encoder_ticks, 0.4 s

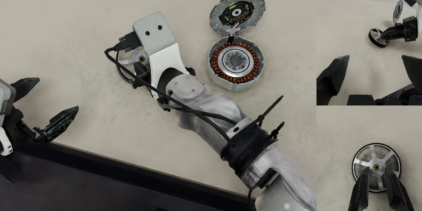R joints -62 -1 49 46 53 29 -11, 410 93 38, 66 49 -57, 58 -81 -2, 25. L joints 0 39 19 -6 -31 32 -48, 309 218 88, 77 -56 -30, -54 -83 16, 82. Camera 54 32 681, 40 4 -92, 11 -99 0
1346,2040,2601,2571,2656,2374,1919,25,2050,2494,2265,1984,1694,2413,1507,82

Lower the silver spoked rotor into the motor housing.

1345,2040,2604,2573,2657,2379,1919,25,2050,2494,2265,1984,1694,2413,1507,82
